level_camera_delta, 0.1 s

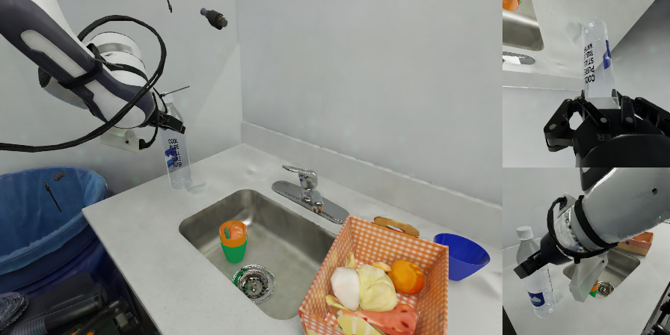R -236 270 732, 37 61 70, -88 -1 47, 65. Camera 614, -1 49 87, 100 3 0

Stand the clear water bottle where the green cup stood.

R500500500500500500467
